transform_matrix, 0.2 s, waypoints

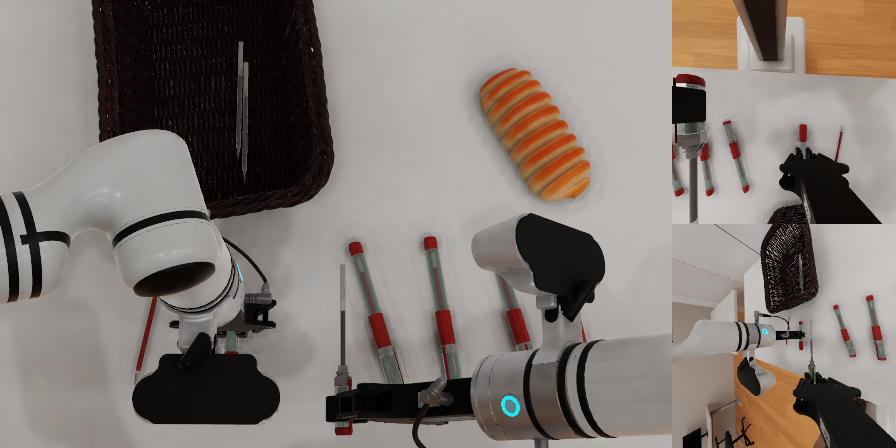R 213 0 138, -1 71 -71, 2 -71 -71, 13. L 296 108 23, 0 0 -100, -1 100 0, 12. Camera 150 -2 848, 28 2 -96, 2 -100 -1
right matrix: 1.000 0.015 -0.009 0.213 0.017 -0.705 0.709 0.000 0.005 -0.709 -0.705 0.138; gripper: 0.013
left matrix: -1.000 -0.015 -0.002 0.296 -0.015 1.000 -0.004 0.108 0.002 -0.004 -1.000 0.023; gripper: 0.012

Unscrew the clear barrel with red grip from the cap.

right matrix: 1.000 0.016 -0.008 0.213 0.017 -0.705 0.709 0.000 0.006 -0.709 -0.705 0.138; gripper: 0.000
left matrix: -1.000 -0.015 -0.002 0.295 -0.015 1.000 -0.005 0.108 0.002 -0.005 -1.000 0.012; gripper: 0.025
